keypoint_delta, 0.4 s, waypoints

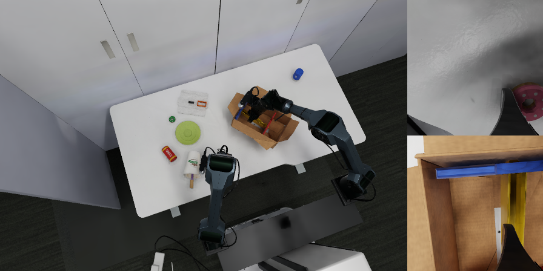R 234 1344 506, -17 98 12, 55 -1 83, 29. L 75 1443 246, -1 100 -1, 17 1 99, 33. Camera 1455, 0 96 28, 100 0 0

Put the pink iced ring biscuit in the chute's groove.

R492476504445473558467474551 L501504503502501496502501505
